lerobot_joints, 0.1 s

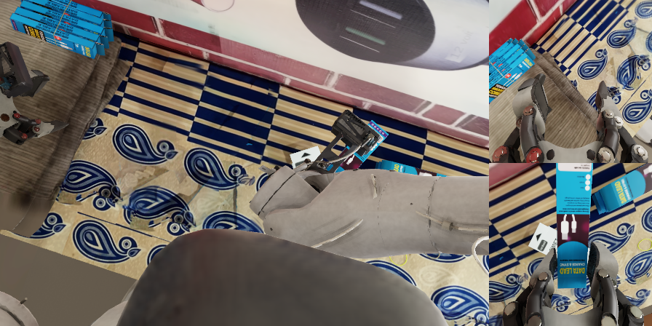R joints 21 -85 -43 -110 138 40 -66, 352 -87 106, 41 -26 -87, -40 -91 9, 42. L joints 144 -30 -135 -112 36 -47 -20, 309 389 193, 51 -54 -66, -73 -68 0, 64. Camera 183 25 1013, 16 5 -99, 30 -95 0
{"right_j1.pos": 20.5, "right_j2.pos": -84.7, "right_j3.pos": -42.9, "right_j4.pos": -110.5, "right_j5.pos": 138.4, "right_j6.pos": 40.5, "right_j7.pos": -65.5, "right_grip.pos": 35, "left_j1.pos": 144.2, "left_j2.pos": -30.5, "left_j3.pos": -135.3, "left_j4.pos": -111.8, "left_j5.pos": 35.6, "left_j6.pos": -46.9, "left_j7.pos": -19.7, "left_grip.pos": 53}

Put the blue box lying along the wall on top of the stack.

{"right_j1.pos": 21.7, "right_j2.pos": -82.3, "right_j3.pos": -44.4, "right_j4.pos": -109.8, "right_j5.pos": 149.2, "right_j6.pos": 33.6, "right_j7.pos": -70.3, "right_grip.pos": 29, "left_j1.pos": 144.2, "left_j2.pos": -30.5, "left_j3.pos": -135.3, "left_j4.pos": -111.8, "left_j5.pos": 35.6, "left_j6.pos": -46.9, "left_j7.pos": -19.7, "left_grip.pos": 55}
